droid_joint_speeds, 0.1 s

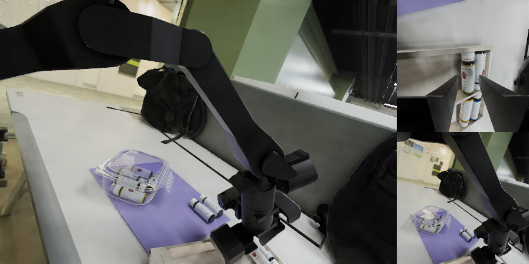R joints -27 146 113 -27 -5 -98, 541 -257 43, 49 -15 -86, 82 -26 51, 31. Camera 129 -321 318, 77 60 -23, 64 -69 34

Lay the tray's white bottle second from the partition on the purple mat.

[0.00, 0.19, 0.18, 0.02, 0.00, 0.00, 0.62]
